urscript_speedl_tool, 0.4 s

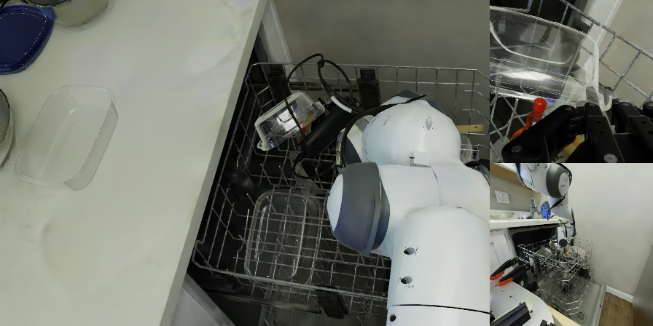R -119 1104 824, -42 26 87, 80 -36 49, 13. Camera 856, -22 82 52, 97 26 0

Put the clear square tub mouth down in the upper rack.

speedl(in_tool([0.001, 0.000, -0.001, 0.01, -0.01, 0.00]), a=5)
rq_move(253)
